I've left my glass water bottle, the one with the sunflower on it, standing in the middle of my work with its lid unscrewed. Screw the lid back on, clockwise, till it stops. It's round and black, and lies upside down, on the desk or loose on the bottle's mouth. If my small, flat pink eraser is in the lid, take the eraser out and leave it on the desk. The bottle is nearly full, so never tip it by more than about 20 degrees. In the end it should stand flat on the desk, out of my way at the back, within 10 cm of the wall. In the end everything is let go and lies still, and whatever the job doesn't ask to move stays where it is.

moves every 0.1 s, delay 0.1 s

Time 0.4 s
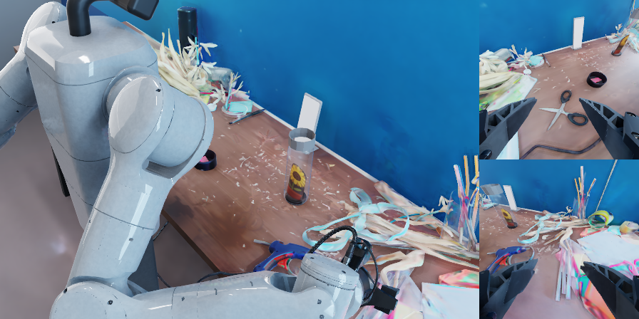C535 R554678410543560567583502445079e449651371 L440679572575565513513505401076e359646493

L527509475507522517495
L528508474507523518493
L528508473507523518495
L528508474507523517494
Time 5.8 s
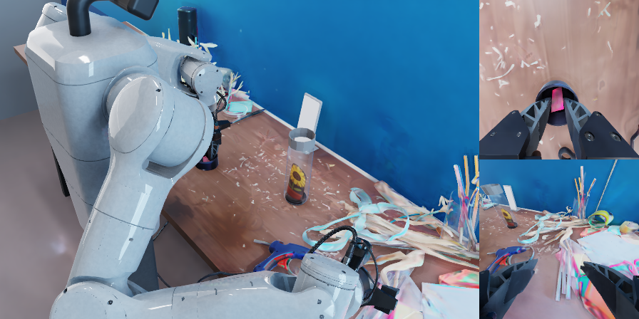C535 R554678410543560567583502445079e449651371 L476705543501600500413501451019e402621563

L500500500500500500495
L500500500500500500495
L500500500500500500495
L500500500500500500505
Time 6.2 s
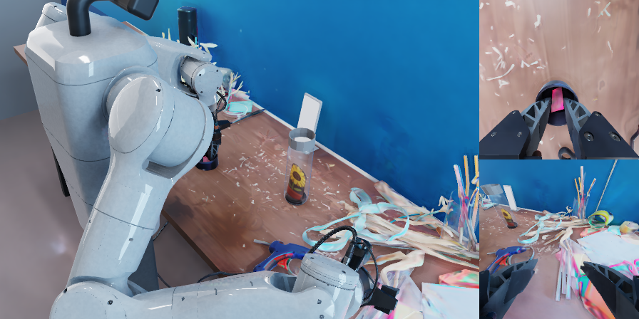C535 R554678410543560567583502445079e449651371 L476705543501600500413501451019e401621563

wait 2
L500499500
L499497500
L499490500
L498483501
L500475503
L501470503
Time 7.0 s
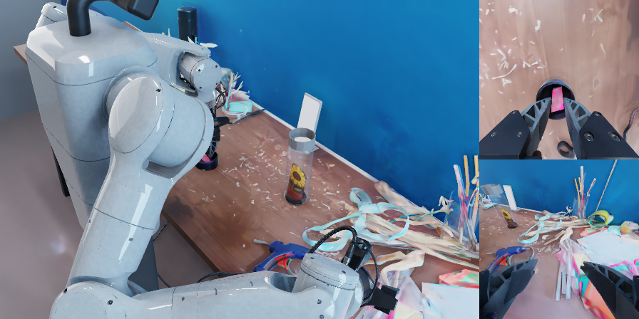C535 R554678410543560567583502445079e449651371 L475701542500600500413500451019e401619563

L507473513
L511478522
L516488537e507488504
L520496547e512490504
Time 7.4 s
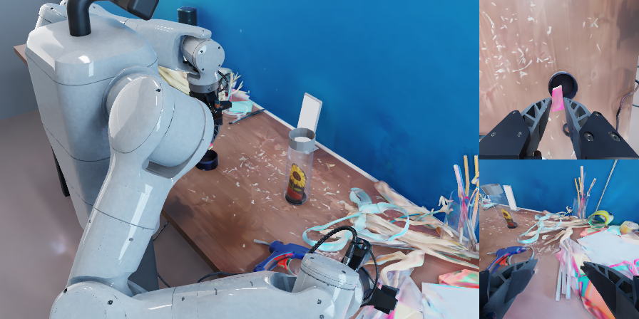C535 R554678410543560567583502445079e449651371 L478692548500600499413500452019e401616564

L520504547
L517510539
L511518525
L506523514
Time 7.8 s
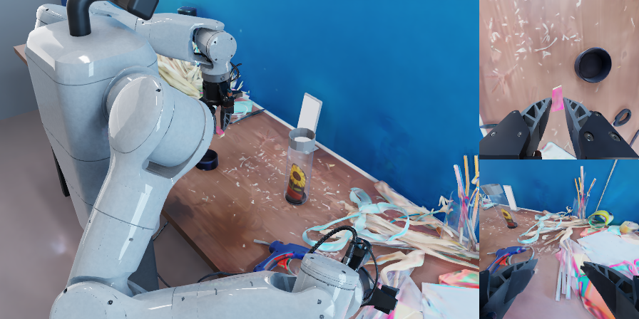C535 R554678410543560567583502445079e449651371 L485695565501600500413501451019e406615565

L501524504
L499522501
L499516499
L499510499
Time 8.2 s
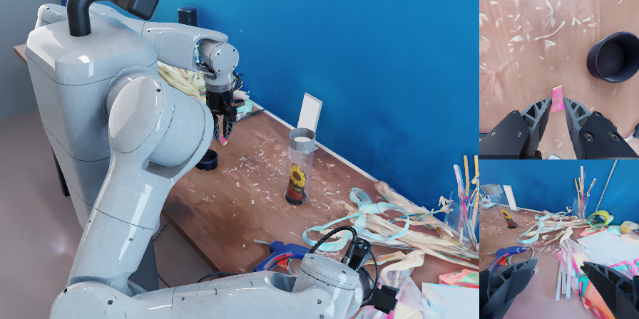C535 R554678410543560567583502445079e449651371 L486704568501600500413501451019e409618565

L501505500e503496501
L501503500e503494502
hold
hold
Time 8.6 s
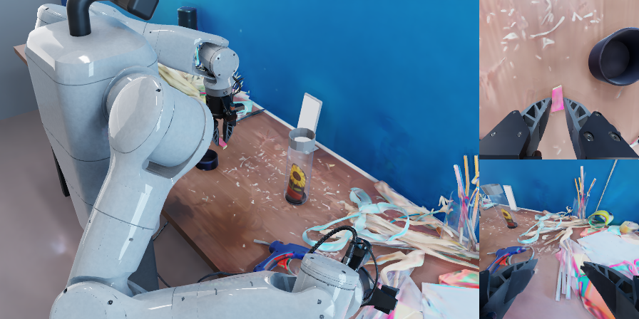C535 R554678410543560567583502445079e449651371 L485706567501600500413501451019e410617565

hold
hold
L500500500500500500516
L500500500500500500516
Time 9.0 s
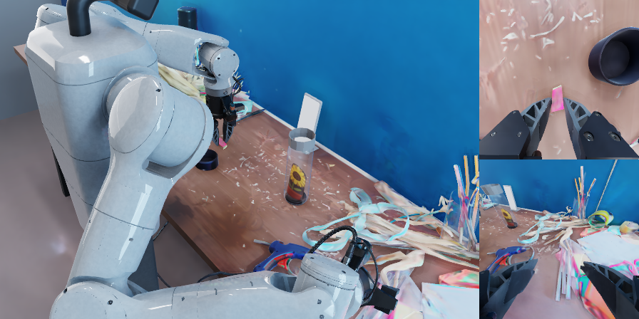C535 R554678410543560567583502445079e449651371 L486706567501600500413501451022e410617565

L500500500500501500510
hold
hold
hold
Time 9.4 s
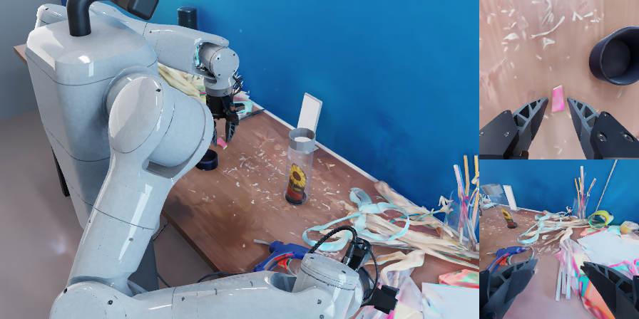C535 R554678410543560567583502445079e449651371 L486706567501600500413501451034e410617565

hold
L500496500
L500491500
L500481500499499499500
L499473500499498498500
L497472496496495494506
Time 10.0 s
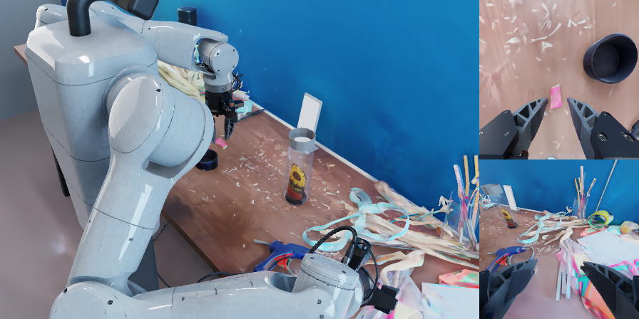C535 R554678410543560567583502445079e449651371 L485700567501600499413500451034e406615565

L493475491492492491506
L487485488489488488513
L484493483486486485510
L478499481484486485515
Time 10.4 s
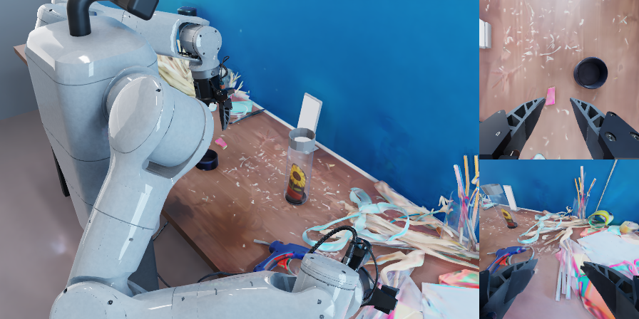C535 R554678410543560567583502445079e449651371 L482693561517598486421505439047e394611564

L478499481484485485511
L478500482484485485515
L477500481484485485510
L478502483486486488514
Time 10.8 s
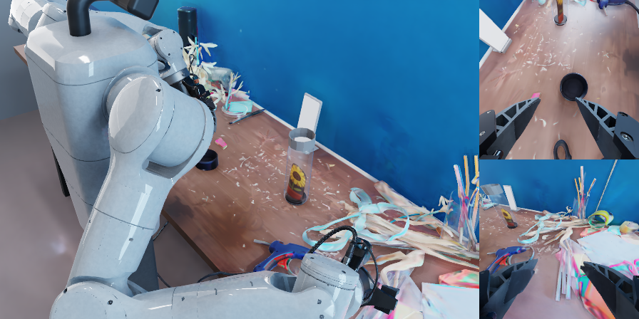C535 R554678410543560567583502445079e449651371 L475692553545584469438505422066e376604557

L481502485488489490510
L487501489492493493505
L490502494496495496500
L496500497498498498500
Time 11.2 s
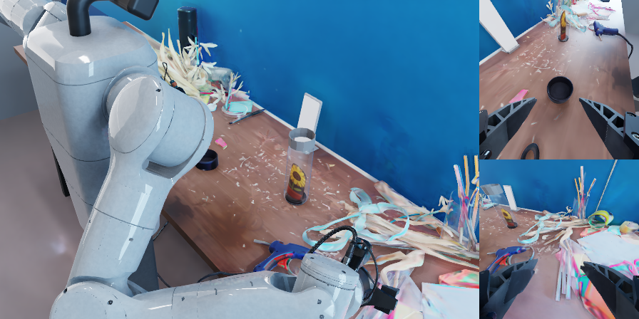C535 R554678410543560567583502445079e449651371 L469693547560572465450501414078e369597552

L498500500
L501499501
L501498501
L501498501
